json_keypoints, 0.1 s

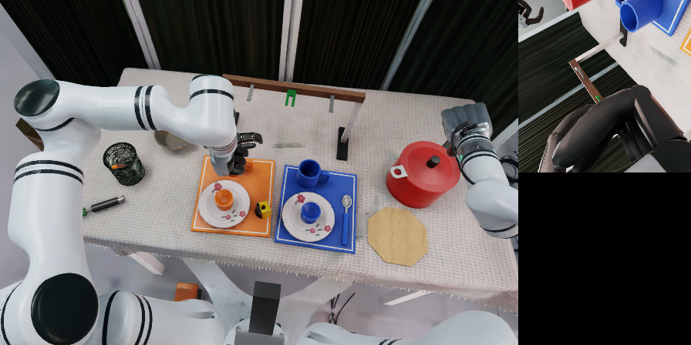R 489 -373 190, 10 5 -99, 99 7 10, 36, tips -23 98 117, -41 127 136, -37 79 86, -44 88 62, -63 86 55. L 405 65 215, 69 -64 -34, 10 55 -83, 25, tips 4 94 112, 25 117 141, 24 83 82, 40 84 70, 57 81 61. Camera 5 1 834, 47 7 -88, 15 -99 0
{"right": {"points": [477.2, -378.8, 308.9, 461.3, -375.3, 186.8, 516.6, -371.1, 192.5], "thumb": [-23.1, 98.2, 117.5], "index": [-40.7, 127.3, 136.2], "middle": [-36.9, 78.9, 86.1], "ring": [-44.1, 87.6, 62.0], "little": [-63.3, 85.8, 54.7]}, "left": {"points": [322.2, 141.3, 255.8, 407.4, 77.3, 196.1, 402.7, 52.2, 233.6], "thumb": [4.4, 94.2, 112.5], "index": [24.8, 117.2, 140.8], "middle": [24.2, 83.2, 81.7], "ring": [39.9, 83.9, 69.9], "little": [57.1, 81.4, 60.8]}}

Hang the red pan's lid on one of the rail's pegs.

{"right": {"points": [477.0, -367.8, 302.4, 453.8, -365.5, 180.6, 516.0, -370.3, 184.8], "thumb": [-22.8, 98.6, 116.9], "index": [-40.6, 126.5, 136.0]}, "left": {"points": [322.3, 141.3, 255.9, 407.7, 78.7, 194.0, 402.5, 50.7, 235.7], "thumb": [4.4, 94.4, 112.1], "index": [24.8, 116.7, 140.6], "middle": [24.1, 83.2, 81.6]}}
